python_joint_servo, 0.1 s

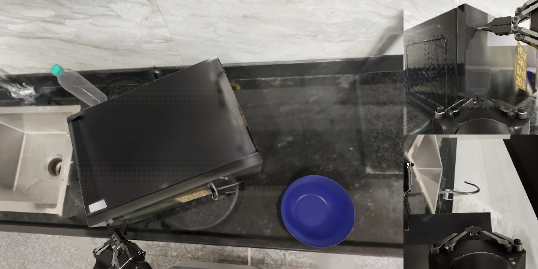R joints -39 70 -19 132 -69 -20 -38, 434 157 209, 72 70 0, 0 0 100, 0. L joints 97 -49 -32 -133 -35 -1 0, 434 165 88, 91 -42 0, -42 -91 1, 0. Camera 476 -193 885, 27 18 -95, 5 -98 -17
right.servo_j([-0.677, 1.224, -0.329, 2.296, -1.210, -0.347, -0.668])
right.gripper.move(0.000)
left.servo_j([1.694, -0.853, -0.565, -2.316, -0.606, -0.024, 0.003])
left.gripper.move(0.000)

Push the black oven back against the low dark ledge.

right.servo_j([-0.673, 1.225, -0.321, 2.287, -1.199, -0.341, -0.666])
left.servo_j([1.694, -0.856, -0.568, -2.311, -0.603, -0.024, -0.004])
